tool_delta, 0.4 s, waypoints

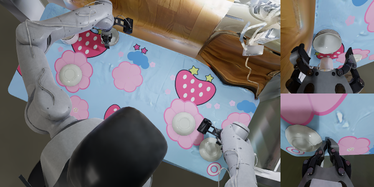R 379 1458 20, -1 100 1, 56 0 83, 0. L -154 1407 506, 0 100 -1, -4 -1 -100, 120. Camera 1470, 0 99 15, 100 0 0

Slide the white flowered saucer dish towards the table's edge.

R499454497500500500500 L466523364501501467501
